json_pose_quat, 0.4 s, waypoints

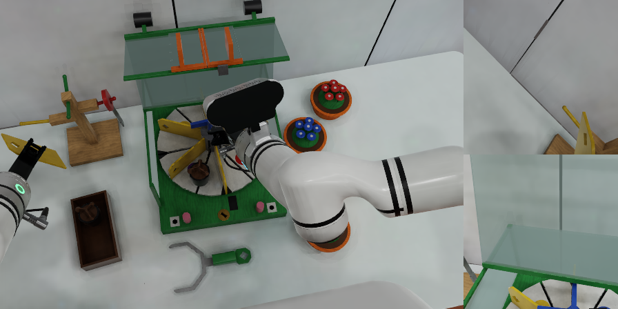R 472 -27 127, 73 16 -66, 22 -98 0, 0. L 436 277 184, 71 8 -69, 53 -72 46, 3. Camera 103 35 782, 42 -8 -90, -19 -98 0
{"right": {"position": [0.472, -0.027, 0.127], "rotation": [0.045, -0.907, -0.098, -0.408], "gripper": 0.000}, "left": {"position": [0.436, 0.277, 0.184], "rotation": [0.111, 0.847, 0.360, 0.375], "gripper": 0.003}}

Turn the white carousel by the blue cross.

{"right": {"position": [0.473, -0.028, 0.127], "rotation": [0.046, -0.907, -0.097, -0.407]}, "left": {"position": [0.463, 0.313, 0.143], "rotation": [0.056, 0.886, 0.225, 0.401], "gripper": 0.000}}
